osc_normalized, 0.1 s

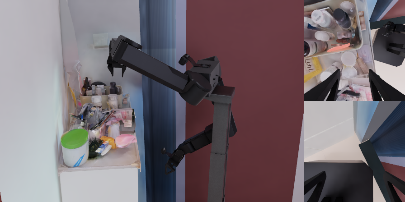R 331 -160 -462, 47 0 -89, 0 -100 0, 99. L 546 92 206, 15 -26 -95, -96 -28 -7, 48. Base. Camera -230 1730 716, 32 -88 -34, -94 -34 0

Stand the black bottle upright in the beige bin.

done
